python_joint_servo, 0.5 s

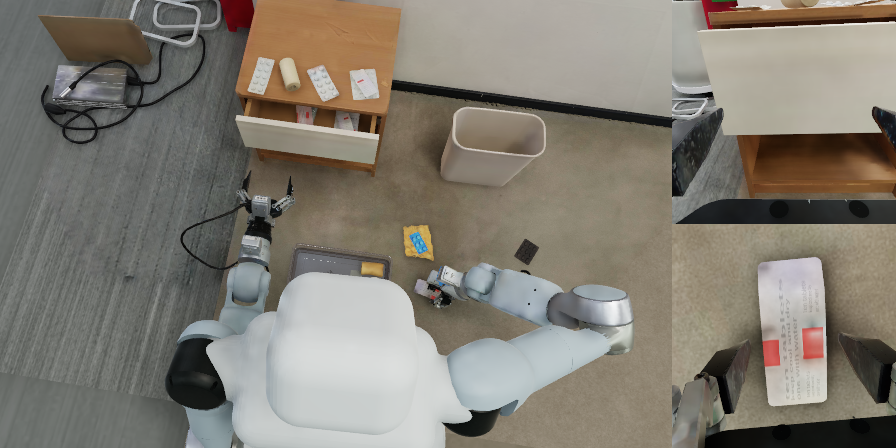R joints -12 34 -85 83 36 -14 -14, 291 -289 20, 7 23 -97, 96 -29 0, 66. L joints 90 -87 -31 -115 -1 1 1, 487 214 385, 100 -3 -8, -3 -100 -3, 101. Camera -5 9 1549, 30 2 -95, 10 -100 1
right.servo_j([-0.205, 0.589, -1.488, 1.440, 0.626, -0.252, -0.239])
right.gripper.move(0.066)
left.servo_j([1.568, -1.516, -0.548, -2.000, -0.015, 0.022, 0.015])
left.gripper.move(0.101)

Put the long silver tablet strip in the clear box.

right.servo_j([-0.215, 0.600, -1.488, 1.426, 0.633, -0.249, -0.231])
right.gripper.move(0.031)
